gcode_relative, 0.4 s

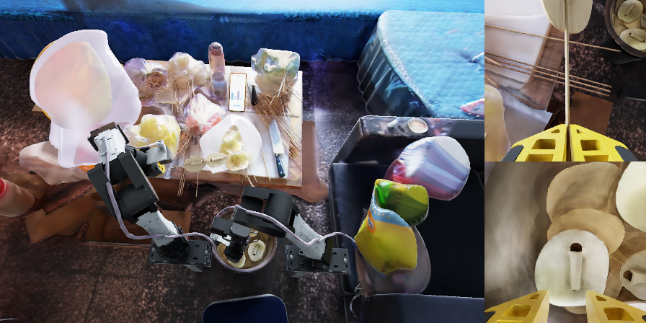R 25 50 310, -26 10 -96, 89 -37 -28, 24. L 257 320 554, 14 -48 -87, -96 -27 0, 1. Camera -138 17 1363, 48 2 -88, 5 -100 0

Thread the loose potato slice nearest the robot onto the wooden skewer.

T1 G91 G1 X-2.0 Y1.3 Z-14.9 A1.5 B-0.2 C-0.3 S23.7
T2 G91 G1 X0.0 Y0.0 Z0.0 A0.0 B0.0 C0.0 S0.0
